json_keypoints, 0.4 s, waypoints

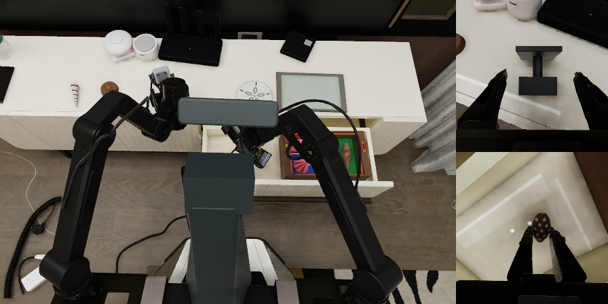R 368 -97 76, 28 -19 -94, -54 -84 1, 23. L 523 183 217, 81 29 -51, 34 -94 1, 84. Camera -5 -12 1069, 36 0 -93, 3 -100 1
{"right": {"points": [334.6, -74.1, 189.3, 379.6, -79.2, 76.1, 356.0, -115.6, 76.7]}, "left": {"points": [425.5, 148.2, 278.2, 540.3, 134.1, 217.4, 505.2, 231.6, 216.9]}}

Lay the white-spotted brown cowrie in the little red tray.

{"right": {"points": [306.8, -107.8, 240.2, 352.1, -108.4, 127.4, 335.4, -143.1, 127.5]}, "left": {"points": [425.3, 148.2, 278.1, 540.4, 133.7, 217.4, 505.0, 232.0, 216.7]}}
